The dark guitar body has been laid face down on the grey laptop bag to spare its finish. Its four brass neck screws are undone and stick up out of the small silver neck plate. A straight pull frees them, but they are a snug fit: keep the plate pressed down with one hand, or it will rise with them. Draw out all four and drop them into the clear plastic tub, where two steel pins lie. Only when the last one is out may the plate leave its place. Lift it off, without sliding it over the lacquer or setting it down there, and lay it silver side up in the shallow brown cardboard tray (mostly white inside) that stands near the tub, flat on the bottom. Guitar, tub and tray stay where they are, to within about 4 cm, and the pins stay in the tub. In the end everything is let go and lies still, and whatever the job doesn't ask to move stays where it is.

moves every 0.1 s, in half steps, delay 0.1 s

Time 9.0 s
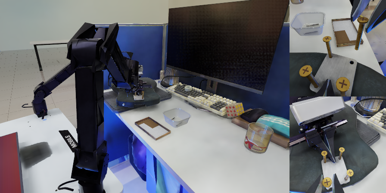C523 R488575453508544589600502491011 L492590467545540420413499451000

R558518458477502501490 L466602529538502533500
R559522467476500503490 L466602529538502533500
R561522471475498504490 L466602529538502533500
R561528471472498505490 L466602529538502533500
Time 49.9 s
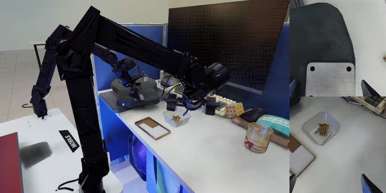C523 R539572387514568572598503478083 L491591464552584516521505402081

L497506497500502503460
L497506497500502503460
L497506497500500503460
L497506497499500502460
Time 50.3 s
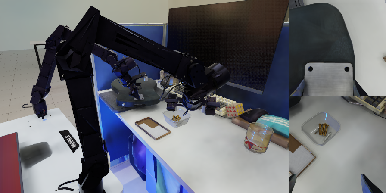C523 R539572387514568572598503478083 L491591464552584516521505402065

L497494497
L497480497
L500464494
L504448490500498500490
L512456471500492497490
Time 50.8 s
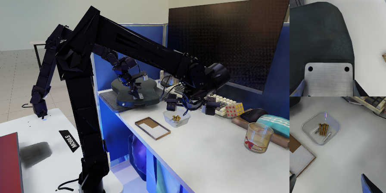C523 R539572387514568572598503478083 L490588463550586515521505402065

L517470456500486497490
L523488443498480496490
L524504439500476497490
L524508439498476499490
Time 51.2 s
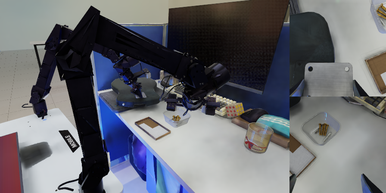C523 R539572387514568572598503478083 L494585454549585519528505404065

L527504439500476497490
L527504442498474496490
L525506442500474497490
L523512443500476497490
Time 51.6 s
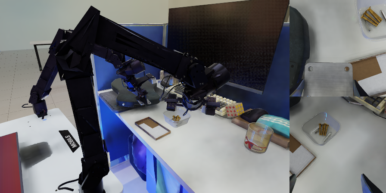C523 R539572387514568572598503478083 L499588441546585524540504409065

L522514445500478497490
L521520446500480497490
L521524449501482498490
L512512471501488498490
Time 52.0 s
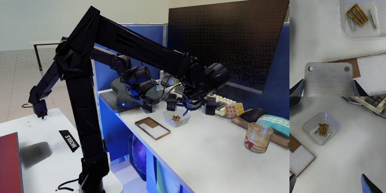C523 R539572387514568572598503478083 L504593428544585528550503414065

L509514478501490498490
L513512479503492497490
L514516481503492497490
L506510484
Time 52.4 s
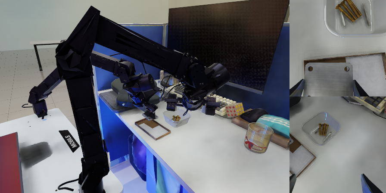C523 R539572387514568572598503478083 L506598422542586530554503416065

L506502490
L508502494503496497490
L508504494
L505504491
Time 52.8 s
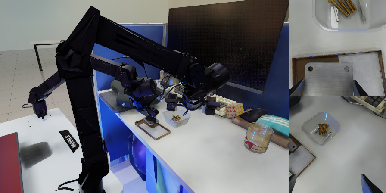C523 R539572387514568572598503478083 L507601419542586530555503417065

L505502494
L507500495
L507500495503496497490
L505500497
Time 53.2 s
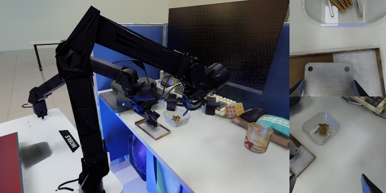C523 R539572387514568572598503478083 L508603417541586530555503417065

L503496500
L502492504
L503488505
L503488505
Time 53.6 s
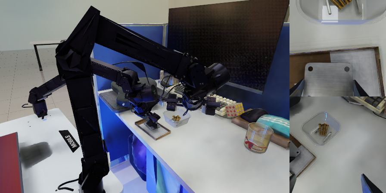C523 R539572387514568572598503478083 L508604416541586531556503417065

L503488505
L503490505
L502492504
L502494501
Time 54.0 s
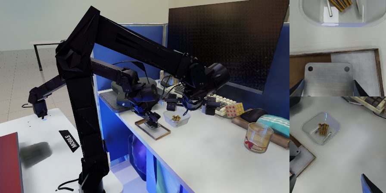C523 R539572387514568572598503478083 L508603416541585532556504417065

L502496501
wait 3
L497508497
L495520496
L495524496
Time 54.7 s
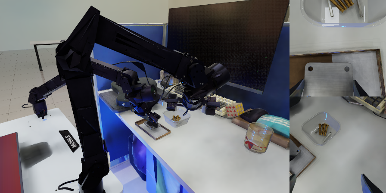C523 R539572387514568572598503478083 L508605417541585533556504418065

L500518494
L503510497
L503510497
L501510498
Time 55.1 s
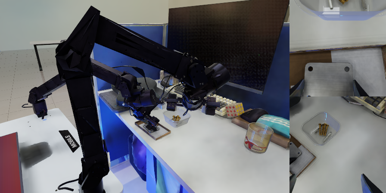C523 R539572387514568572598503478083 L507608416542585533557504418065

L500510497
L497508497499502502517
L497508497499502502517
L497508497499502502514
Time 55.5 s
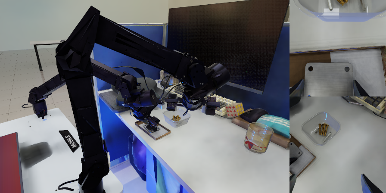C523 R539572387514568572598503478083 L507608416542584533557504418072

L500504497
L500504497
L498504499
L498504496
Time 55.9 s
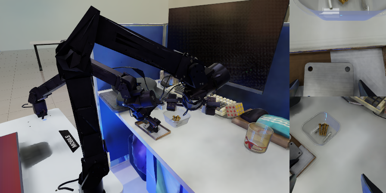C523 R539572387514568572598503478083 L507609416543584533557504418080

L498494499
L498482499
L494460495
L494438498
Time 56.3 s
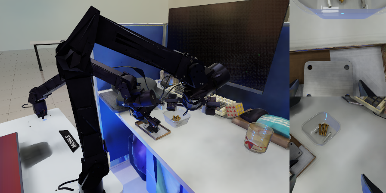C523 R539572387514568572598503478083 L507608416542585532556504417080

L485430490501498498505
L476432484501498498505
L469438484501498498506
L471440485
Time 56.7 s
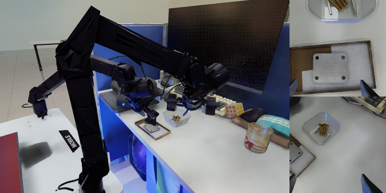C523 R539572387514568572598503478083 L504596413542585531555503417085

L483460495
L492482503
L498494509
L501492508
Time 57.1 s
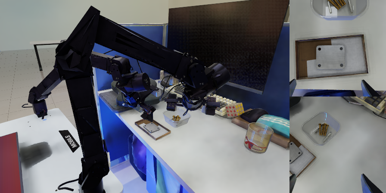C523 R539572387514568572598503478083 L501591411542586530555503417087

L501492508
L502490510
L502492507
L500496503
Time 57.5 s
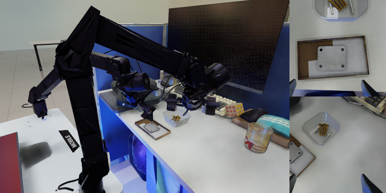C523 R539572387514568572598503478083 L501591411542585532556503417087

hold
hold
hold
hold
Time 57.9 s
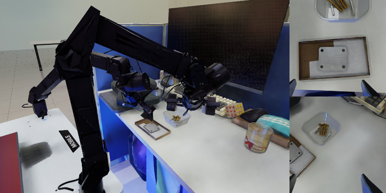C523 R539572387514568572598503478083 L501590412542585532556504417087

hold
hold
hold
hold
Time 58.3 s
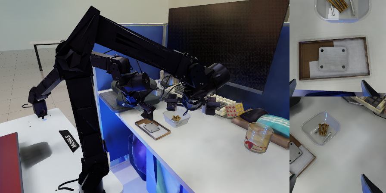C523 R539572387514568572598503478083 L501590412542585532556503417087

hold
hold
hold
hold
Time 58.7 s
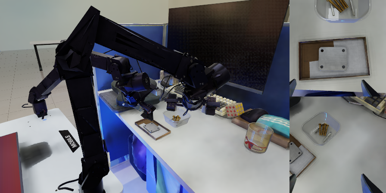C523 R539572387514568572598503478083 L501590412542585532556503417087

hold
hold
hold
hold
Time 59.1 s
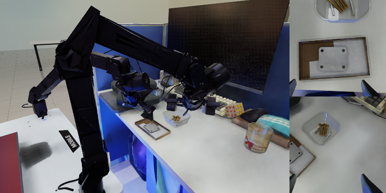C523 R539572387514568572598503478083 L501590412542585532556503417087

done
